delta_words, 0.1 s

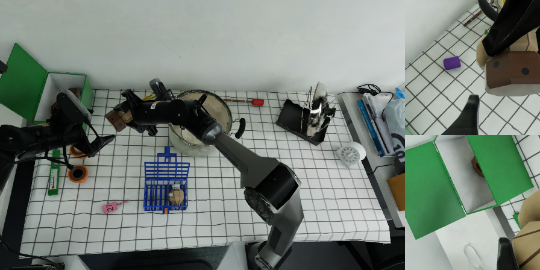R -120 641 382, -73 63 28, 51 77 -40, 46. L -170 603 320, 52 63 58, 69 9 -72, 84. Camera 864, 14 88 46, 99 -16 0

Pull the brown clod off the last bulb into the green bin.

R close 46 L right 16 down 24 away 23 tipnear 1 tipright 1 open 1
